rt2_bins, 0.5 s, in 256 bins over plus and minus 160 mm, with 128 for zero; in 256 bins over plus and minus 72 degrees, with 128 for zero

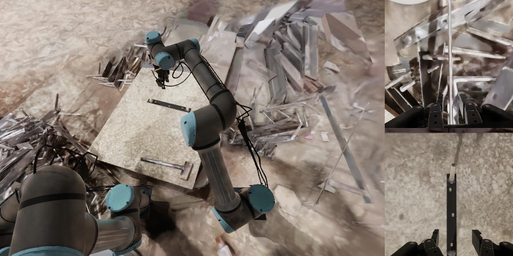R 664 166 288, -1 -3 -100, -96 30 0, 57. L -131 664 193, 42 -4 -91, -43 87 -23, 29. Camera -98 -27 1077, 49 2 -87, 1 -100 -2

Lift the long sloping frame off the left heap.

0 128 128 128 128 128 128 87 134 128 116 128 128 128 177
